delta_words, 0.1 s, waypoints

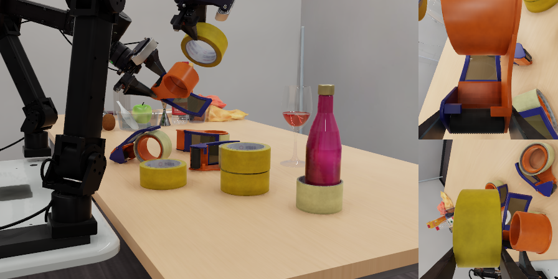R -26 -50 1124, 21 73 66, -35 68 -64, 44. L -126 85 1210, 80 60 -1, -48 63 -61, 60. Camera 288, 0 18 98, 100 0 0

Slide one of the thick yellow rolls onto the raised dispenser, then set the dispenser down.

R left 7 down 5 away 7 tipaway 1 tipleft 3 close 44 L left 1 tipaway 0 close 41
